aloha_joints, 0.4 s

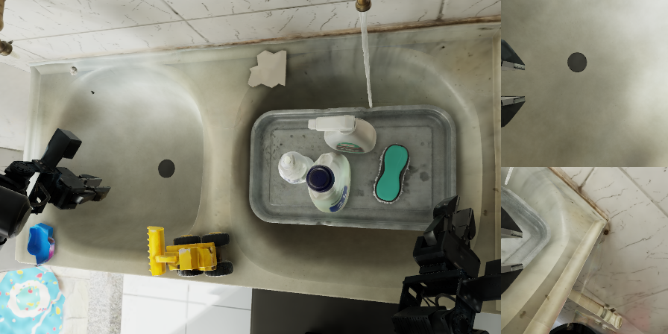R joints 46 -13 -12 -150 -71 20 -53, 307 -310 327, 75 -24 -61, -60 -63 -49, 27. L joints -3 75 -8 -120 37 85 -41, 327 432 296, 5 -13 -99, -56 -83 8, 27. Camera 307 -202 1077, 9 32 -94, 4 -95 -32
[-0.047, 1.300, -0.135, -2.089, 0.646, 1.487, -0.721, 0.26, 0.809, -0.220, -0.214, -2.614, -1.245, 0.345, -0.921, 0.25]

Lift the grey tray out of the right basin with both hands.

[-0.420, 1.232, -0.505, -2.080, 0.591, 1.515, -0.765, 0.25, 0.799, -0.280, -0.249, -2.595, -1.433, 0.306, -1.031, 0.25]
